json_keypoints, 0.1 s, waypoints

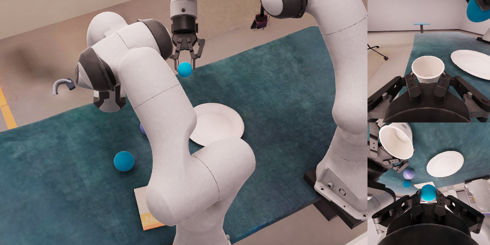R 510 -11 186, -69 38 -62, -52 -86 5, 37. L 598 11 42, -16 -89 -43, -99 17 0, 64. Camera -459 564 1118, 59 -35 -73, -51 -86 0
{"right": {"points": [592.5, -57.3, 260.2, 524.6, 13.2, 185.0, 495.0, -35.9, 187.7]}, "left": {"points": [617.3, 117.6, 93.7, 556.9, 18.1, 42.4, 640.1, 3.6, 42.1]}}

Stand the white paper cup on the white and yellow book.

{"right": {"points": [592.7, -56.9, 258.6, 514.5, -2.0, 185.3, 503.9, -19.5, 186.2]}, "left": {"points": [617.6, 118.0, 107.2, 556.6, 18.4, 56.7, 639.9, 3.8, 55.8]}}
